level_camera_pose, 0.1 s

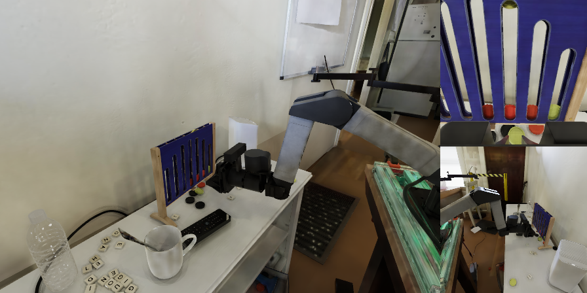R -34 438 675, -84 10 54, 54 -1 84, 16. Camera 504, 0 41 91, 100 0 0
R491609419416510554554499584016

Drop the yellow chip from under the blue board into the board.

R490617420417514554554500584015
